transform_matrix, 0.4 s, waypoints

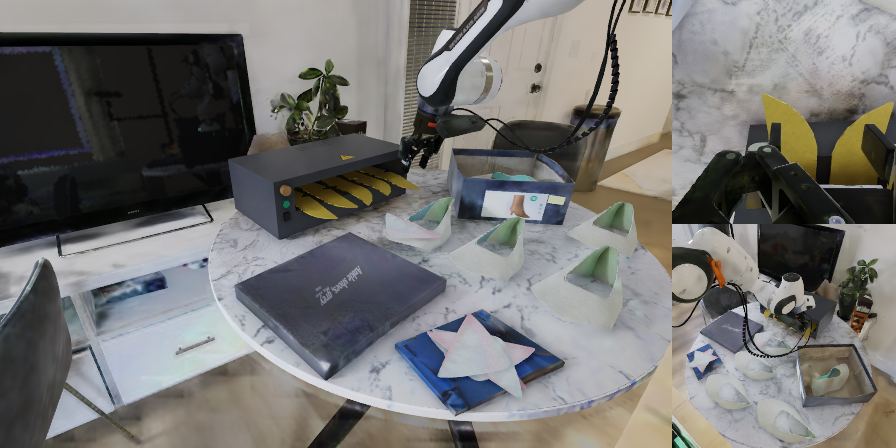R 748 -143 133, 28 -2 -96, 8 100 0, 63. Camera 144 627 445, 69 -56 -45, -64 -77 -2
matrix: -0.956 0.083 0.280 0.748 0.080 0.997 -0.023 -0.143 -0.281 0.000 -0.960 0.133; gripper: 0.063

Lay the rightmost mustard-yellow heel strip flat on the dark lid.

matrix: -0.941 0.015 0.339 0.772 0.014 1.000 -0.006 -0.172 -0.339 -0.001 -0.941 0.122
